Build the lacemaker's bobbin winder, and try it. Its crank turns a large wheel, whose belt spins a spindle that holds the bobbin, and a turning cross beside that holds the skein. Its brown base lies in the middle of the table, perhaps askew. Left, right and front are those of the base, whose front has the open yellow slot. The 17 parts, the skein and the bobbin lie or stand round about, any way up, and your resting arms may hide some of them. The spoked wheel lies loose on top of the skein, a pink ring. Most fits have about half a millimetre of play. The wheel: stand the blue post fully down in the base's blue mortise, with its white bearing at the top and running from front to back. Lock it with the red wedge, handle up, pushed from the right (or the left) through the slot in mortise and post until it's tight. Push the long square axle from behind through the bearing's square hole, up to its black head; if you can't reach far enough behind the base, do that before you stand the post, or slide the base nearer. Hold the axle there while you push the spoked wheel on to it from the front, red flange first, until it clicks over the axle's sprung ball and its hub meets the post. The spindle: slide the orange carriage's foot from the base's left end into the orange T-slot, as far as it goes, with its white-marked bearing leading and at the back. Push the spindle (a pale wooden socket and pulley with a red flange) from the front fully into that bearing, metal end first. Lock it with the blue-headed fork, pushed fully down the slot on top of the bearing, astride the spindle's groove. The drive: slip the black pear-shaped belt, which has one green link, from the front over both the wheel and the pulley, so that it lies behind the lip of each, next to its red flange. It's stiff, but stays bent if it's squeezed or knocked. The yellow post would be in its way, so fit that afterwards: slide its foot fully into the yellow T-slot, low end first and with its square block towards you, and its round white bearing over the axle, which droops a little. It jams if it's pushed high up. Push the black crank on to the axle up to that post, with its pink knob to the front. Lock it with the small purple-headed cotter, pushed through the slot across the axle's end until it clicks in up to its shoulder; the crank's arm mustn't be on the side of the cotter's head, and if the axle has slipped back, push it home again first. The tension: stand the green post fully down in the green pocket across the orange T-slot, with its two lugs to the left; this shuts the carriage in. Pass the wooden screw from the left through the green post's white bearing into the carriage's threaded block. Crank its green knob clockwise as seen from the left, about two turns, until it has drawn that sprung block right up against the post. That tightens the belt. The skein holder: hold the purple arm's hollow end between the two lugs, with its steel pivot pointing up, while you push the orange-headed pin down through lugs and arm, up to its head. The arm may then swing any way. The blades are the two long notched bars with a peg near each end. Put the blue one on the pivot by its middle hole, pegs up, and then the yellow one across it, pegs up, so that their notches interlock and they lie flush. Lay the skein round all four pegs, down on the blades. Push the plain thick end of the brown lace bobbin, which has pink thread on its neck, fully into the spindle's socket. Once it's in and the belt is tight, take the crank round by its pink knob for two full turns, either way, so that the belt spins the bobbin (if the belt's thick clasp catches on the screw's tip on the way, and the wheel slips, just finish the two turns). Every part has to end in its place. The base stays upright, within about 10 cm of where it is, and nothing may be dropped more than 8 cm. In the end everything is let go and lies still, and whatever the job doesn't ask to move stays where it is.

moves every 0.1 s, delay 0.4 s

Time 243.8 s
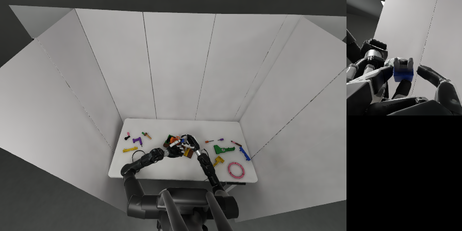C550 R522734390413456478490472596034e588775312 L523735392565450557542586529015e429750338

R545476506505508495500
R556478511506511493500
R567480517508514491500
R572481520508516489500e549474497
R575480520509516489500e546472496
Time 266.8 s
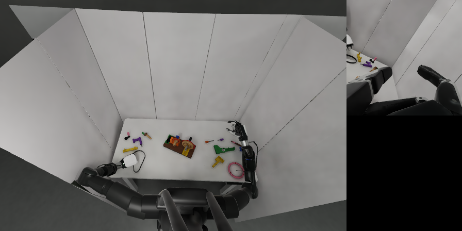C550 R603705405403489523525444579036e629750310 L422797371488594533595501532002e390704316

L504501500
L504501500
L503501500
L503501500
L503501500
L503501500
L503501500
L503501500
L503501500
L503501499
L503501499
L503501500
L503501500
L503501499
L503501499
L502497499
L501493499
L502484499
L500477499
L503466504505503502500
L509459508508506503500
L521453511513511505500
L531450514518516508500
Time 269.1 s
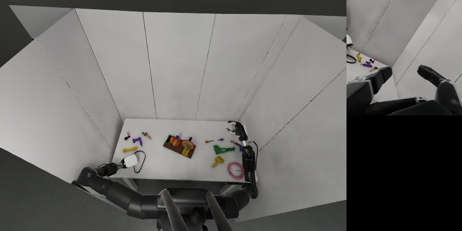C550 R603705405403489523525444579036e629750310 L424795370489594531595501530002e390703316

L536451515519517508500
L536454514518516507500e498488490
L526464512514512504500e498493491
L517474508509507502500
L506487504505503501500
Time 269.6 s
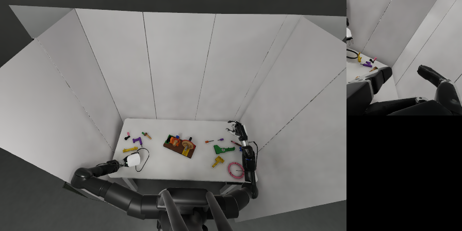C550 R603705405403489523525444579036e629750310 L433780370487587548599508511002e389694311

L501491504503500500500
L499493503
L499493503
L499494503
L499494503
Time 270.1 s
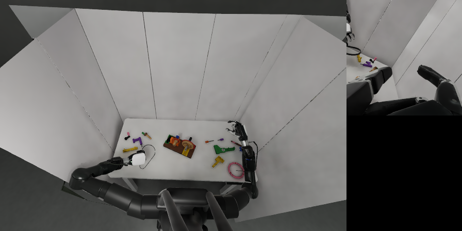C550 R603705405403489523525444579036e629750310 L443770373491578562599514497002e388691309

L499495502
L500497502
L500498501
hold
hold
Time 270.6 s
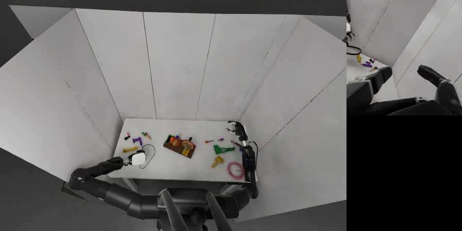C550 R603705405403489523525444579036e629750310 L443769373491577563599514498002e388690309

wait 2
L506501501502503501500
L512501503505505502500
L525501507511510506500
L538502510516515508500
L550503511518519509500
L554503512520521510500e509527528
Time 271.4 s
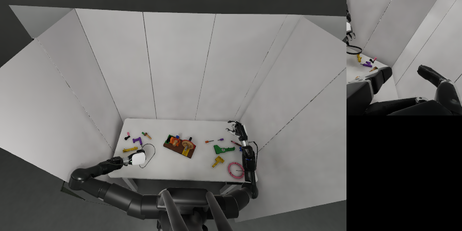C550 R603705405403489523525444579036e629750310 L444768374491575566599515497002e389691310

L556502514521522510500e511530528
L554504514521520510500
L554507513521520511500
L556506514521521511500
L556504515521521511500e526524535
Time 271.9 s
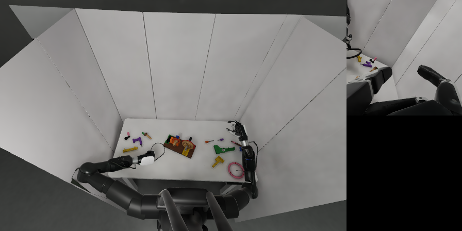C550 R603705405403489523525444579036e629750310 L463765381504546589590536477002e393696320

L556502516522521512500e528522534
L556501517522520511500
L556504515521521511500
L553502516520520511500
L550501517519518510500
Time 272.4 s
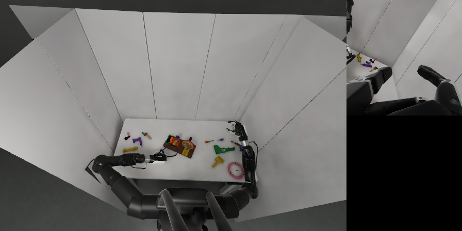C550 R603705405403489523525444579036e629750310 L487766387533510594569565469002e403706335

L539500516513513507500
L530501515508509505500e533492523
L518501511504505502500e525489517
L510500509502502501500
L505500505
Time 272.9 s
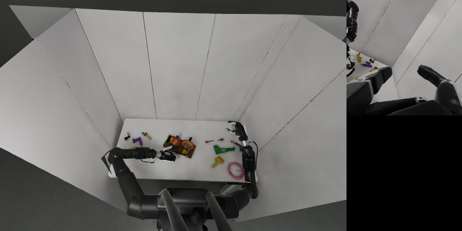C550 R603705405403489523525444579036e629750310 L510766394561486578548585478002e418710349

L502501502
hold
hold
hold
hold
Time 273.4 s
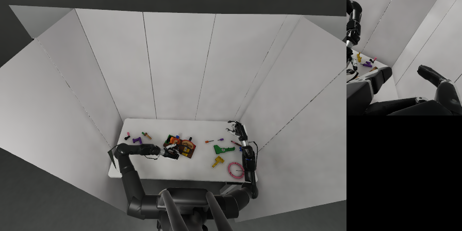C550 R603705405403489523525444579036e629750310 L517766398566484573544587480002e427708355

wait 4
L502500503
L503500505
L505500509499501501500
L507500510498501502500e514492508
L506499508e513491507
L505497507499502502500
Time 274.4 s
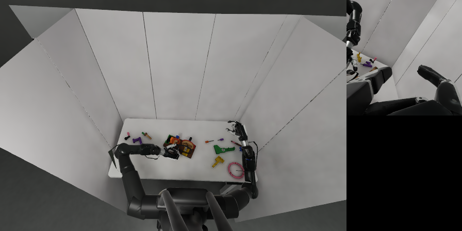C550 R603705405403489523525444579036e629750310 L517767399566484573544587479002e428708355

L504498507
L503498508499501501500
L504499507
L503499507499501501500
L503500506498501501500
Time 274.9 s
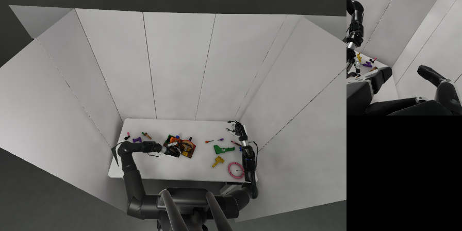C550 R603705405403489523525444579036e629750310 L519767402567487573543587476002e432706357

L503499504
L502499502
hold
hold
hold
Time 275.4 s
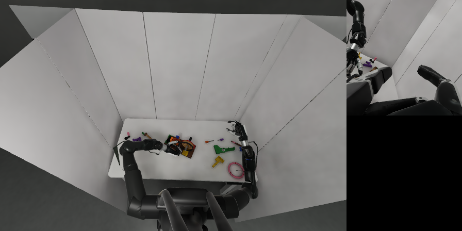C550 R603705405403489523525444579036e629750310 L520767405568490573541587473002e435706359

hold
hold
hold
L500499499498502501500
L500499499496503501500
L500497501496504501500
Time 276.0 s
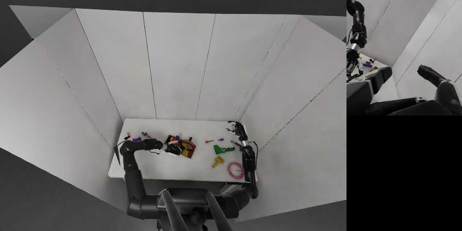C550 R603705405403489523525444579036e629750310 L520767406568490573541587473002e435706359

L500498501496504501500
L500498501e498505499
Le497506498
hold
L497504500
L497503500
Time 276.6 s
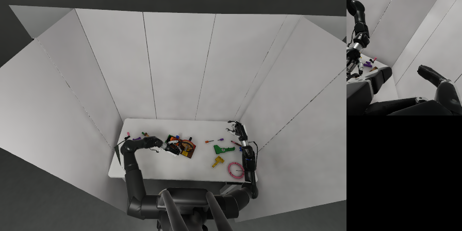C550 R603705405403489523525444579036e629750310 L521766405573496569537586465002e436705359

L498502501
L498501501
hold
hold
hold
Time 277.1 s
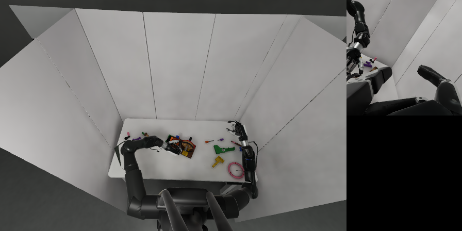C550 R603705405403489523525444579036e629750310 L522765405573496568538585464002e436706359

hold
L500502500
L500503501501501500500
L501502503
L503500504501501500500
L505499504e501509500
L506499504e502511500
L506500505
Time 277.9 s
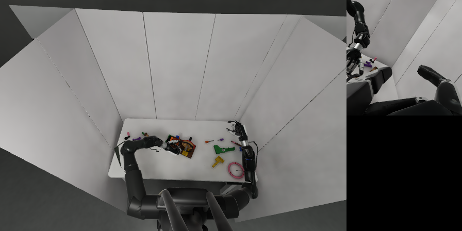C550 R603705405403489523525444579036e629750310 L520766406573496569537586466002e436707359

L505501504
L505501503501500499500
L505501502502500498500
L504503502505499497500
L503504502508497496500
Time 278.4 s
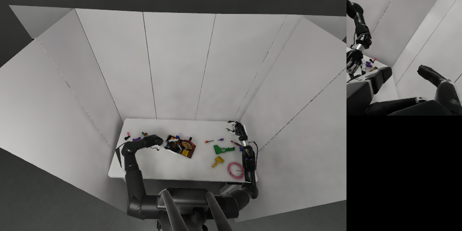C550 R603705405403489523525444579036e629750310 L521766409573496568537587466002e436709359

L503504500507497496500
L503503500505498496500
L503502499502499498500
L503501499
L502500499
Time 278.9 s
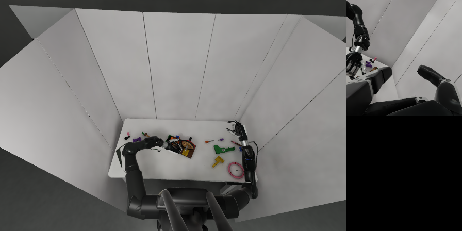C550 R603705405403489523525444579037e629750310 L523767410571487569540588475002e437712359

L502499499
L502499499
L502499499
hold
hold
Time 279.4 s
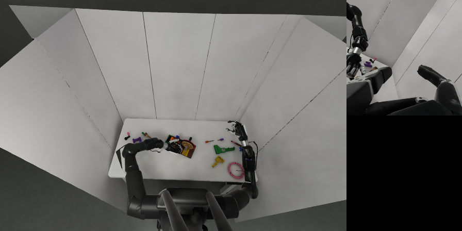C550 R603705405403489523525444579037e629750310 L523768410570484569543588478002e436714358

hold
L500500500500500500515
L499500500500500500515
L499500500500500500509
hold
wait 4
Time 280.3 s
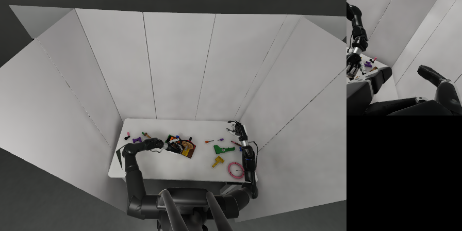C550 R603705405403489523525444579037e629750310 L523768410570483570543588478009e436714358

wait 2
L499502497
L497503495
L496503490
L495503488e494491499
L494503490e497489500
L495501492
L497497495
L497497495
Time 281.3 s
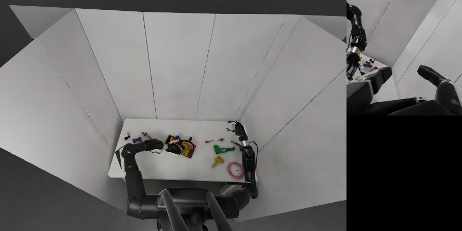C550 R603705405403489523525444579037e629750310 L523768407570483569544587478009e435714358

L496500494
L496500497
L496499497e501490502
L497498497e502488502
L499497498
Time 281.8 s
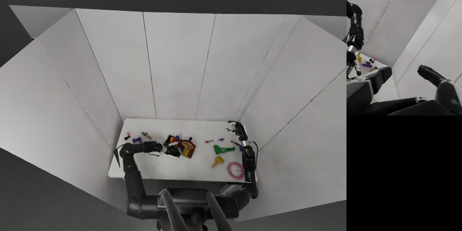C550 R603705405403489523525444579037e629750310 L521769403570483569543587477010e433711357

L500496500
L500498501
hold
L499498501
hold
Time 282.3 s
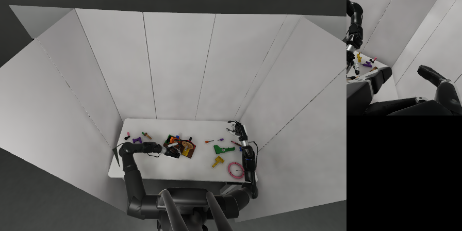C550 R603705405403489523525444579037e629750310 L520770401570483569543588478010e433709358

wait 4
L498501497
L496502493
L485500492501496499500
L475497492501493498500
L455489502501486494500
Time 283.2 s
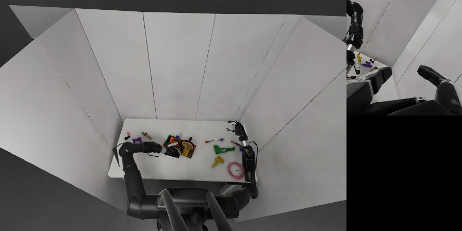C550 R603705405403489523525444579037e629750310 L520769401570483569543588478010e432708357

L441483512502481492500e462492476
L429479520503477491500e460492472
L426477523503477490500
L424477523503476490500
L424477524503476490500
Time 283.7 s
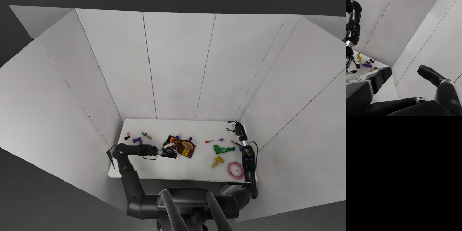C550 R603705405403489523525444579037e629750310 L509764401559477577552584485010e424707353

L425477523503476490500
L426477522504476490500
L426476522504476490500e479506473
L427477522504477490500e482508476
L425478521504476490500
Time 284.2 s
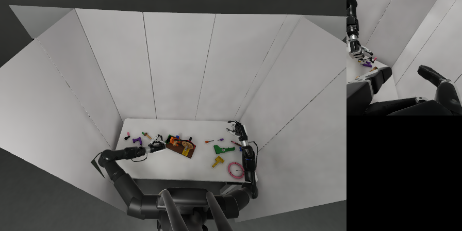C550 R603705405403489523525444579037e629750310 L476752414520466592567574513010e407704341

L426480521503476490500
L432478520503478491500
L438475520504480492500e495509492
L457482515503486495500e497512494
L472494509501491496500
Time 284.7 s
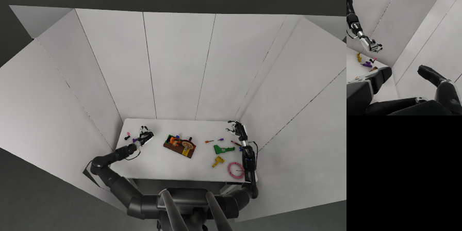C550 R603705405403489523525444579037e629750310 L443739427476461589568558544010e399705331

L487505503499496498500
L496505501
L499504500
L500503500
L501503500
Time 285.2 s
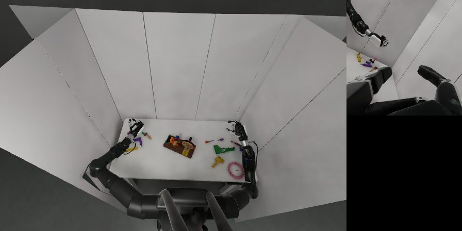C550 R603705405403489523525444579037e629750310 L420729436450461577560548564010e398707329

L501503500
L501503500
L501502500
hold
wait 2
R500506498500500496500
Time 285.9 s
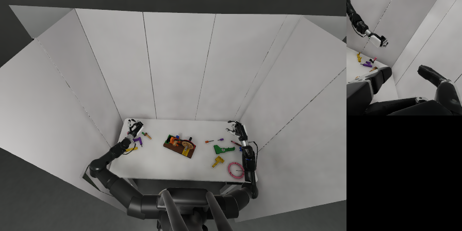C550 R603705405403489523525444579037e629750310 L420730436449462577560548564010e397707329

R499512496500500492500
R498523489501500482500
R498534484502500475500
R499541480502500470500e511497480
R499545479501501467500e509499478
R500544478502501467500
R499541477503500467500
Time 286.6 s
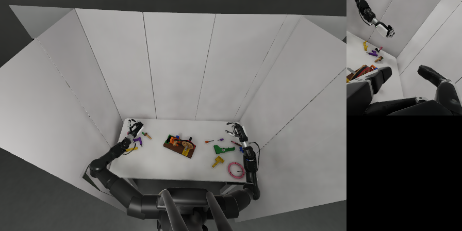C550 R601711402403505523515439578037e631749307 L420730436449462577560548564010e398708329

R499543476503500466500
R498545476502500466500
R496545475502500467500
R495544475502500467500
R495544474501500467500
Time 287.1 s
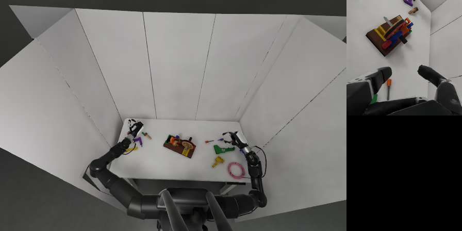C550 R601733394423559527480439577037e636746297 L420730436449462577560549564010e398708329

R494545474501499467500
R492544474501499469500
R490545474501499470500e502498484
R489542475501499472500e500501487
R487543474500499473500
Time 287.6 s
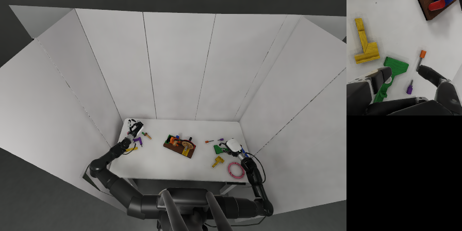C550 R601754384473591530449460576037e639745286 L420730436449462577560549564010e398708329

R490539479500500478500
R487538481499499483500
R492535487498499490500
R493533491498499496500
R498524496
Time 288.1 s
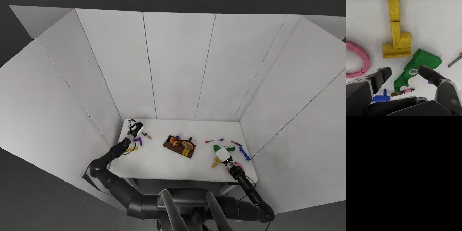C550 R601774375528590533437491577037e638747280 L420730436449462577560549564010e398708329

R498518496
R499509498
R499504498
R499502499
R499502499
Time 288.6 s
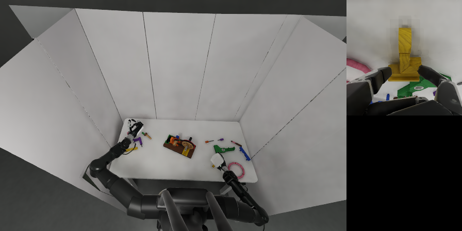C550 R598787372540586533435501576037e633753278 L420730436449462577560549564010e398708329

R499502499
R499502499
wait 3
R500503499
R500505500
R500508500
R500509500
R500509500
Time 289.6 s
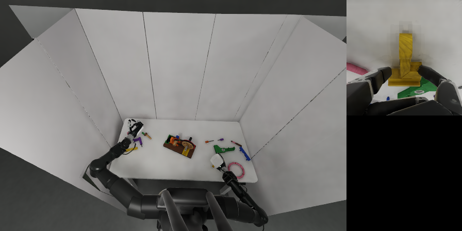C550 R598788371540586533435501576037e632754277 L420730436449462577560549564010e398708329

R500507500
R501506500
R501505500
R501504499
R500502499
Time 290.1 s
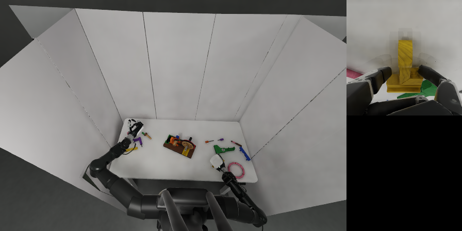C550 R598792371540586533435501576037e631755277 L420730436449462577560549564010e398708329

hold
hold
R500500502500501500487
R501501503500500501487
R502501503500500501484
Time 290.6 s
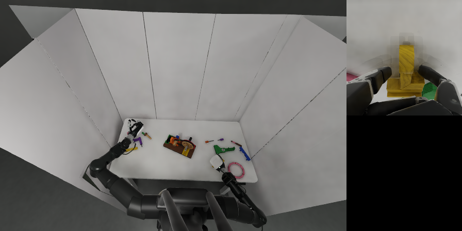C550 R598794371540586532435501576037e631756276 L420730436449462577560549564010e398708329

R503501503500500500490
R501499503500500500483
R500499502500500500486
R500498502500500500489
R500498502500500500489
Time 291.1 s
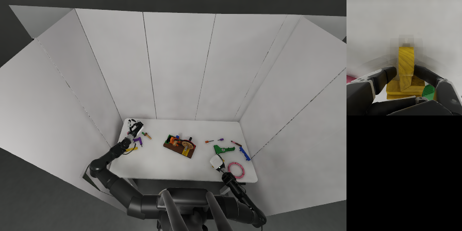C550 R598795371539586532435501576019e631756276 L420730436449462577560549564010e398708329

R500498502500500500489
hold
hold
hold
hold
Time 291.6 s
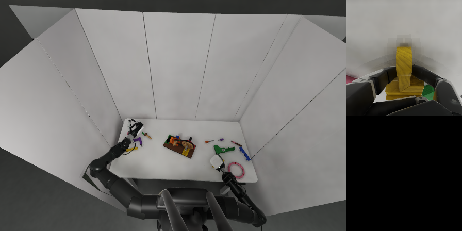C550 R598794372539586532435501576015e631756277 L420730436449462577560549564010e398708329

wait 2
R502496500
R502491500501500499490
R502482500
R500474501
R492467504506496497490
R484465506509492494490
R467465507515484492490
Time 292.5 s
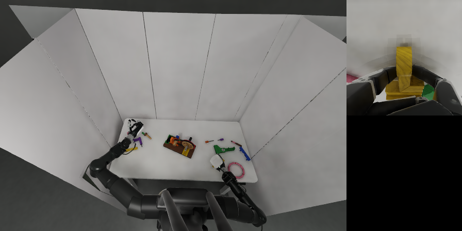C550 R598793372539587531435502576015e631756277 L420730436449462577560549564010e398708329

R456465510520479490490e501498515
R447467508521476489490e500498519
R445468509522475488490
R446468510522475487490
R447469511522476487490
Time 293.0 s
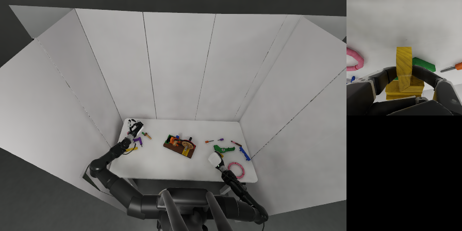C550 R591778375543576549426499567015e633753281 L420730436449462577560549564010e398708329

R446468511522475487490e498491541
R446468512522475487490e499485547
R447465513523475487490
R448463514524476487490
R448463514524476487490
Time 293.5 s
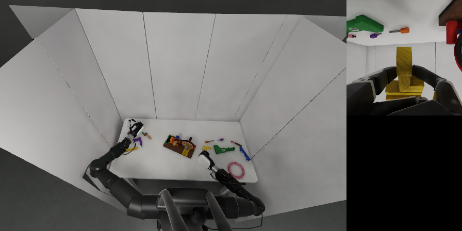C550 R567763380529540587405503530015e632752292 L420730436449462577560549564010e398708329

R447464514523475487490e486475556
R451465513522477488490e484470555
R454465513522479488490
R466473510516485492490
R477480507510490495490
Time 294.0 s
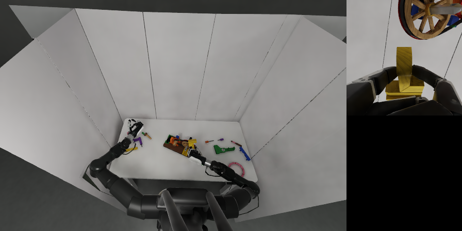C550 R542748386493500600403524493015e630746313 L420730436449462577560549564010e398708329

R488489503505495498490
R495494501503498500490e498492507
R498498499e500494503
hold
hold
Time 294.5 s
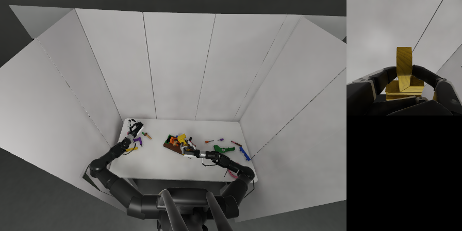C550 R526737392466480592412543477015e624737331 L420730436449462577560549564010e398708329

hold
hold
hold
hold
hold
